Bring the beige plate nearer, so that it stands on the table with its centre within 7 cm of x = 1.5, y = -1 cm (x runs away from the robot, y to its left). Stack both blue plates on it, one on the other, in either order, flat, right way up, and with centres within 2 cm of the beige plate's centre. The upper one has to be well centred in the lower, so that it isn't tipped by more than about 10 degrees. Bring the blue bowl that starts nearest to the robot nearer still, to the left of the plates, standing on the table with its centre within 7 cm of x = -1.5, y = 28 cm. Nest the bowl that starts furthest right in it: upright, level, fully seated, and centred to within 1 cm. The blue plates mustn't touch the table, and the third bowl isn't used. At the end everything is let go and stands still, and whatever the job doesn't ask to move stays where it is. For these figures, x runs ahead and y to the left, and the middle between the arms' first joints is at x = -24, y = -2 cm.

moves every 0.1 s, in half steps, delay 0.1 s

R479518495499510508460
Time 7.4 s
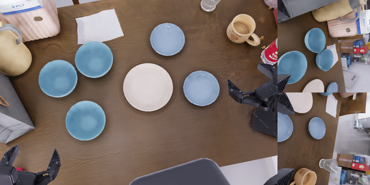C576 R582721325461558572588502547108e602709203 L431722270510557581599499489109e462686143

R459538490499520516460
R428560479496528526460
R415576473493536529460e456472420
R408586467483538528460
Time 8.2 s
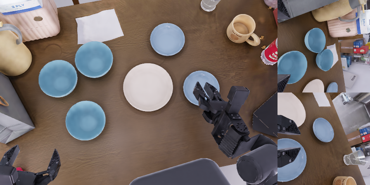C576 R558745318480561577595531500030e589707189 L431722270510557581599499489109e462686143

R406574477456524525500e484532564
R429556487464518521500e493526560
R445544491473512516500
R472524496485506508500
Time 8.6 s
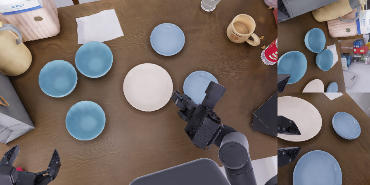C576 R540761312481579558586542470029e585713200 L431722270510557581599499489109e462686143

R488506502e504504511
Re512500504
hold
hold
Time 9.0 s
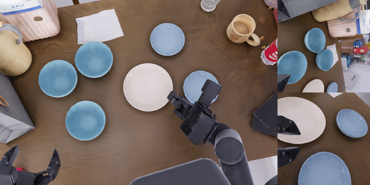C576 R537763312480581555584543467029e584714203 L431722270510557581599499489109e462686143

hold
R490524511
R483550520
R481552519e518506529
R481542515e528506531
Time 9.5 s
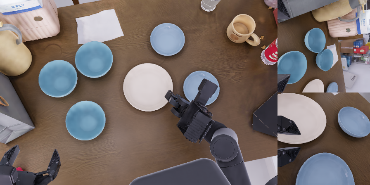C576 R535769314480581555584543467029e584714205 L431722270510557581599499489109e462686143

R489522508502498500471
R496506501500498500471
R502502500500500500482
hold
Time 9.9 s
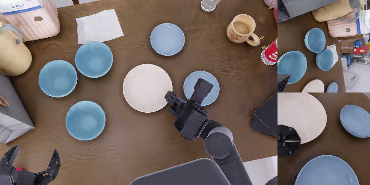C576 R533773316479581555584544467003e587715208 L431722270510557581599499489109e462686143

hold
hold
R501478494
R500454490
R495444481e531494497
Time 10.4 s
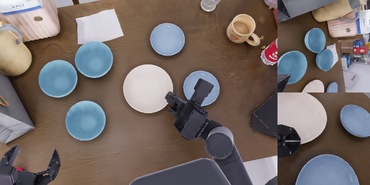C576 R534772315480581554584543467003e587715208 L431722270510557581599499489109e462686143

R492452470e541492494
R492476476
R491490491
R498496500
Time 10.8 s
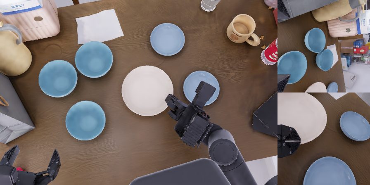C576 R533764311480581555584543467003e592714207 L431722270510557581599499489109e462686143

R498496500
hold
hold
R498496502
R498496502
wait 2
R494498473500492500498
R491498442498484498498
R483504400496474497498e572466469
R479504377496468497498e585456463
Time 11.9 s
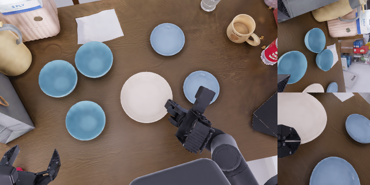C576 R531763303476581553586543474003e597711203 L431722270510557581599499489109e462686143

R482522380494472497498
R484538396496482499498
R493546438498492500498
R497548469
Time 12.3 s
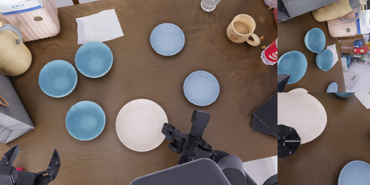C576 R528767283469582548590542488003e608704196 L431722270510557581599499489109e462686143

R501530492
R499514496
R498506500500500500520
R500504500500500500520
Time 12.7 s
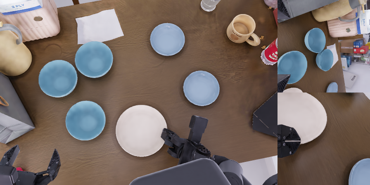C576 R528772281469583547590541488004e608703194 L431722270510557581599499489109e462686143

R498502500500500500516
R500502498498500500506e507500507
Re507500507
hold
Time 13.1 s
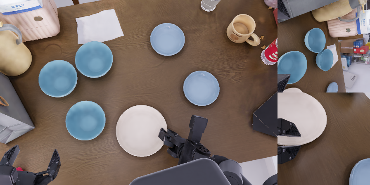C576 R528772281468583546590541487021e609703195 L431722270510557581599499489109e462686143

hold
hold
R506480499
R512458498
R531440511503498496500
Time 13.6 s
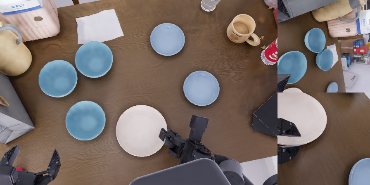C576 R529770281469583546590541487021e610703196 L431722270510557581599499489109e462686143

R548434520501498494500
R577454551504498490507
R600478574504496488507
R615494591504496486505
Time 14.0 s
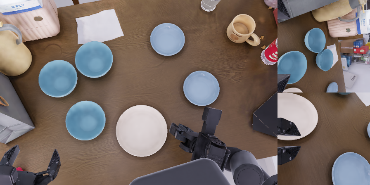C576 R539760286471585544592538489025e618700200 L431722270510557581599499489109e462686143

R619500596504498486500e544484554
R617502591502498486500e539482551
R615500591502498486500
R608498586504498488500
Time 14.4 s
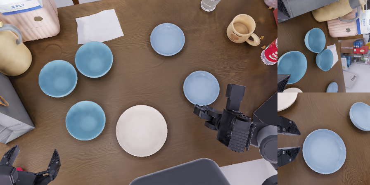C576 R559761301475586544595531492028e627696210 L431722270510557581599499489109e462686143

R599498578504498488500
R578500559502498490500
R558498545501500494500
R529498523
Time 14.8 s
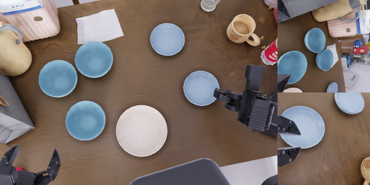C576 R579761316481588545597524494028e634690221 L431722270510557581599499489109e462686143

R511498510
hold
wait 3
R493528507
R487554516
